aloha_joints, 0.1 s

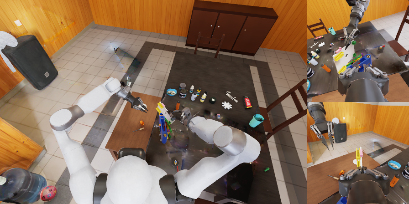R joints -78 -64 20 120 126 22 -22, 529 -180 267, 70 52 -50, 63 -77 8, 4. L joints -51 -57 80 -71 -66 -3 73, 509 -29 290, -22 -73 -65, -89 43 -18, 17. Camera -119 -62 1162, 63 -1 -77, 1 -100 2
[-0.886, -0.999, 1.399, -1.233, -1.155, -0.051, 1.281, 0.19, -1.358, -1.109, 0.349, 2.095, 2.207, 0.389, -0.390, 0.04]

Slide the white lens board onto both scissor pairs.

[-0.886, -0.999, 1.399, -1.233, -1.155, -0.051, 1.281, 0.20, -1.450, -1.122, 0.333, 2.122, 2.379, 0.406, -0.210, 0.00]
